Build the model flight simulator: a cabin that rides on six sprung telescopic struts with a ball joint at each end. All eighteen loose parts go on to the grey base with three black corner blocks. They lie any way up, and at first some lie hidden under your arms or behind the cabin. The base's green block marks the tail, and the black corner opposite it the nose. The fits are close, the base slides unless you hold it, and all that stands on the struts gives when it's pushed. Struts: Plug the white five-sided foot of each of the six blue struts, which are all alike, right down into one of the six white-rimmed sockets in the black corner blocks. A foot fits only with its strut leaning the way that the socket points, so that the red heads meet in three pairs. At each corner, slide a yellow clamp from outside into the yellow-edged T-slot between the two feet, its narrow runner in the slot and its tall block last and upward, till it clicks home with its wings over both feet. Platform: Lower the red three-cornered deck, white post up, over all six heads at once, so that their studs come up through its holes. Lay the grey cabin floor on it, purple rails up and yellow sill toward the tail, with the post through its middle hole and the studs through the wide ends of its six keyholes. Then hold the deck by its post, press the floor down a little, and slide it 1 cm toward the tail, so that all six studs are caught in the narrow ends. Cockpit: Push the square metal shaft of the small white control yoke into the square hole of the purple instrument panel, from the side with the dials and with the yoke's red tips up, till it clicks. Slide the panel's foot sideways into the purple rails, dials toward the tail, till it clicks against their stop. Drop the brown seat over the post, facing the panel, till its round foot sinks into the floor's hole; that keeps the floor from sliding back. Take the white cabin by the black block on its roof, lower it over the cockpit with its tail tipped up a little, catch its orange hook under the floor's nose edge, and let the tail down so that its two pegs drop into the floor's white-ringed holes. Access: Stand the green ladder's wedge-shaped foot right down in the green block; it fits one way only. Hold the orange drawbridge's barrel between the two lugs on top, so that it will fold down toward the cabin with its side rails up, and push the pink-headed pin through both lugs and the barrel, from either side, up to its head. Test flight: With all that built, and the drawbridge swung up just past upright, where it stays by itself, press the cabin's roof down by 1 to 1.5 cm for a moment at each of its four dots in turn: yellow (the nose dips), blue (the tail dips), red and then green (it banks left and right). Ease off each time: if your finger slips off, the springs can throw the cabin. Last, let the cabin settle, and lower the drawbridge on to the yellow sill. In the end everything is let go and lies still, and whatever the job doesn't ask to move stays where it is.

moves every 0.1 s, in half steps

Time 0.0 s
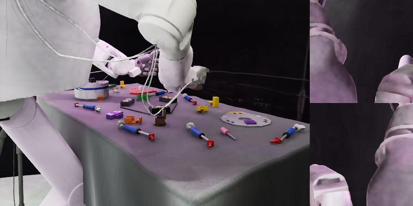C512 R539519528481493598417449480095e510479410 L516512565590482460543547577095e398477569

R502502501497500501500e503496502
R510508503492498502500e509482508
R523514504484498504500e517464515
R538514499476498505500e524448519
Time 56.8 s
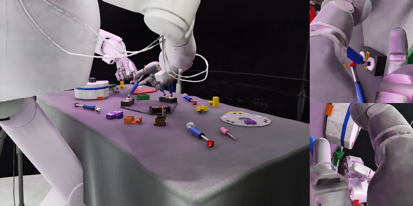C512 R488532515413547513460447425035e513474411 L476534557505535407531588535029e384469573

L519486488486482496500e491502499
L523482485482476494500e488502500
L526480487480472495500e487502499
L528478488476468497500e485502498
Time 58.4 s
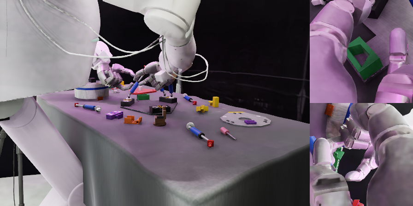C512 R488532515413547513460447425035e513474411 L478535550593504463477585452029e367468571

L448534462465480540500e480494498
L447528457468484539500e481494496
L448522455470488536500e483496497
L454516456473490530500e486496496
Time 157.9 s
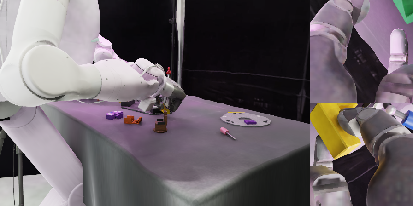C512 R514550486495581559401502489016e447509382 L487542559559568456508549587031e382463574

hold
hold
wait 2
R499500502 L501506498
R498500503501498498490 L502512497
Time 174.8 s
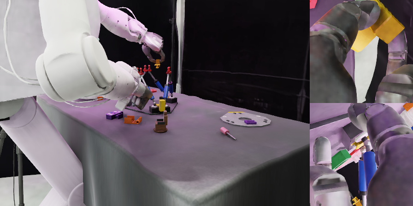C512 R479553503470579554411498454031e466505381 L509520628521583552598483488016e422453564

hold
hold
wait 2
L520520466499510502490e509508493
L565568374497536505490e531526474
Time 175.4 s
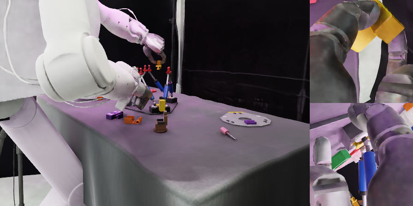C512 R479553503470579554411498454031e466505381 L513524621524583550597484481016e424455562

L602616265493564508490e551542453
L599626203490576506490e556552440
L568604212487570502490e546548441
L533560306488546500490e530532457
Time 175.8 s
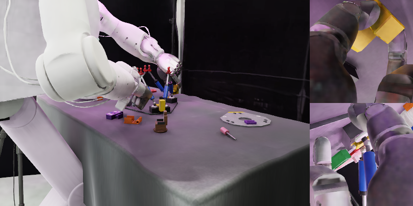C512 R479553503470579554411498454031e466505381 L530547564541587527576484438016e434464552

L510522424496518500490e513512482
L502504489
hold
hold
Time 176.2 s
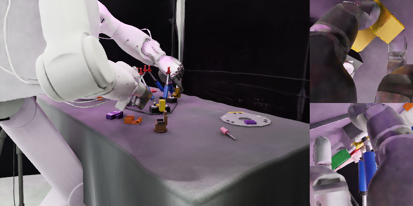C512 R479553503470579554411498454031e466505381 L531549559542587525573483434016e436465550

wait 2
R501502505 L497500498
R506504510 L496500495501500503490
R507504511 L497498498
R504506509
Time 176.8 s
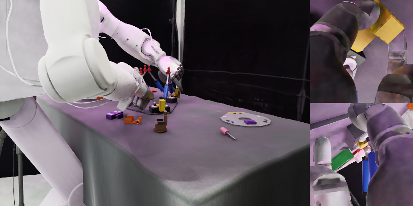C512 R480554505470579554411498454031e467506383 L530549558541588524573484434016e435464550

R500504507 L499500502
R503502506
R505502508
R502502508e489510510
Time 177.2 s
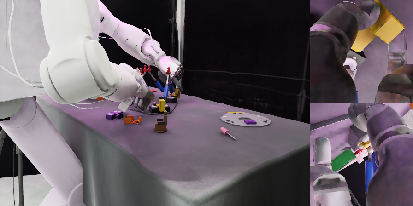C512 R481555506470579554411498454031e467507384 L530549558541588525573484434016e435464550

R500502507e488510509
R501504505
R503504506
R503502506
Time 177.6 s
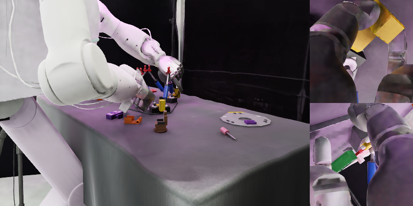C512 R482556507470579554411498454031e465508386 L530549558541588525573484434016e435464550

R502502504 L497500498
R499502502 L496500495
R499502502 L496500495
L497500498
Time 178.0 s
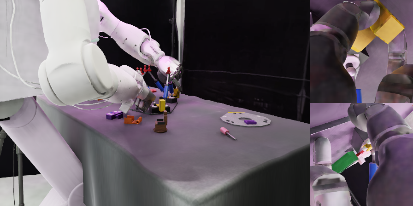C512 R482556508470579554411498454031e465509386 L529549557541588525574484434016e435463551

R500500500 L497500498
R500502500 L496500495
R499504502 L494500494
L498500496
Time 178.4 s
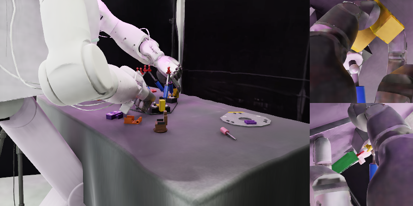C512 R482557508470579554411498454031e465509386 L528549557541588525574484434016e434461552

hold
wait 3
L497500494
R500504500 L492500490
R500504500 L492500493
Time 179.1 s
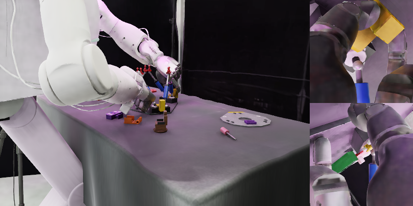C512 R482557508470579554411498454031e465509387 L527549555541588525574484434016e433460553

L494500494
R499504497 L494500494
R499504497 L494500494
R501504498 L494500494
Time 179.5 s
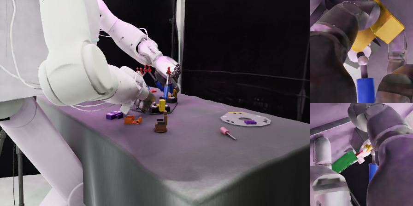C512 R482557508470579554411498454031e465509387 L526549554541588525574484434016e433459554

L496500495
R499504497 L496500495
R499504497 L494500494
L494500494
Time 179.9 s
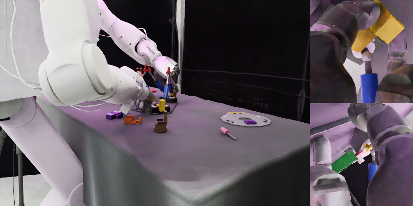C512 R482557508470578554411499454031e465509387 L525549553541588525574484434016e432458555

L495502497
L497502498501500503490
L496500495
L494500494
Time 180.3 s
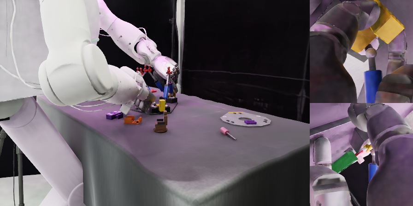C512 R482557508470578554411499454031e465509387 L524549552540588525574485434016e432457555

L494500494
L496500495
L498502499
hold
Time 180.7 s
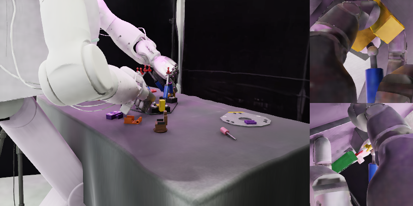C512 R482557508470578554411499454031e465509387 L524548552540588525574485434016e432456556

hold
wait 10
R499502497 L498500499500500500514
R499500497 L498500499500500500509
R499498497 L498498499500500500517
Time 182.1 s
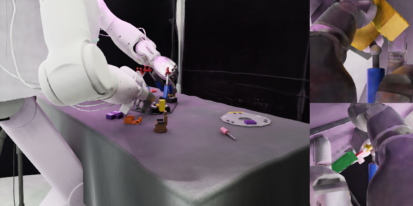C512 R482557508470579554411498454031e465509387 L523549551540588525574485434023e432456556

R501496498 L502496501501500498512
R500496500 L502496501501500498506
R500494500 L500494500
R502496501 L499494502
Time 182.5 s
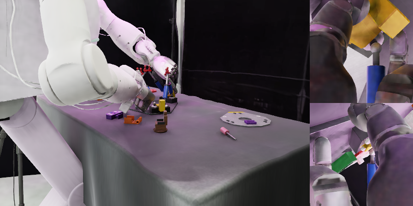C512 R481556508470579554411498454031e465508386 L523548551540588525574485434031e431456556

L501498503
hold
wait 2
R494482475505496503500e501484470
R478446436518492506500e502448422
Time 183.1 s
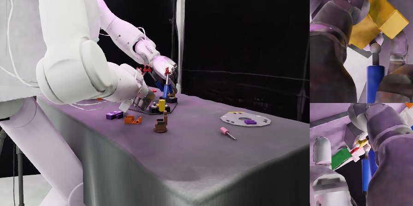C512 R480552504468576556412498452031e465506383 L523548551540588525574485434031e431456556

R471438432519490504500e505440417
R483472467507494500500e504468463
R497496494
hold
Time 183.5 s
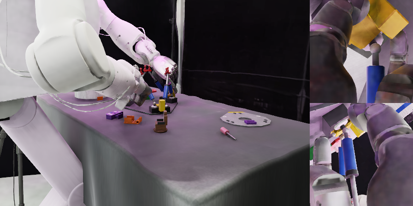C512 R477546497465572560414501449031e466500374 L523548551541588525574485434031e431455556

hold
hold
L503482502e498490503
L509452505e492472509
L510446506e491470511
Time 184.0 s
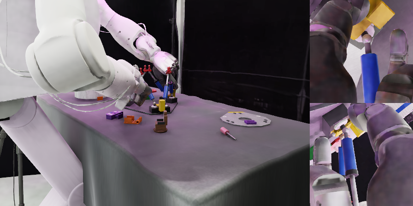C512 R477546497465572560414501449031e466500374 L524542552541588525573485434031e430453557

L504474505e494486506
L500496500
hold
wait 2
L498500515497494501500e491506507
